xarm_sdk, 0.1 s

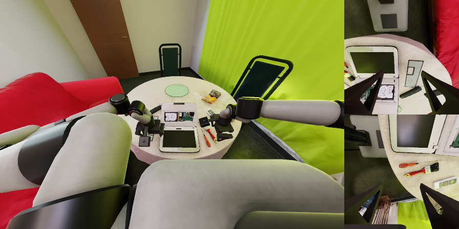R 355 -170 164, 2 1 -100, 100 2 2, 89. L 344 173 156, 0 -2 -100, 2 100 -2, 89. Base. Camera 61 61 602, 70 1 -71, 0 -100 -1
right.set_servo_cartesian([354.5, -170.4, 163.7, 178.7, -0.6, 90.9])
right.set_gripper_position(839)
left.set_servo_cartesian([344.0, 172.9, 156.2, -178.9, 0.3, 178.8])
left.set_gripper_position(842)
base.move(0.0, 0.0, 0.0)

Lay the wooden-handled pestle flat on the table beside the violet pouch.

base.move(8.9, 1.2, 0.0)
